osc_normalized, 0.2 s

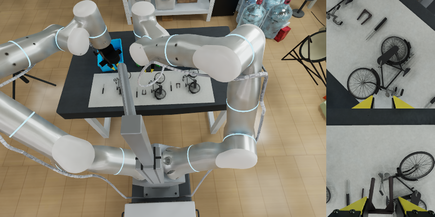R 513 41 158, -1 8 -100, -1 -100 -8, 26. L 535 236 173, -3 -11 -99, -68 73 -6, 14. Camera -174 -47 1000, 45 1 -89, -3 -100 -2

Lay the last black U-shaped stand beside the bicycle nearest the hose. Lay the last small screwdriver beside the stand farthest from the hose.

[-0.034, 0.333, -0.028, -0.031, -0.007, 0.003, 1.00, 0.034, 0.335, 0.044, -0.025, 0.026, 0.183, 0.66]
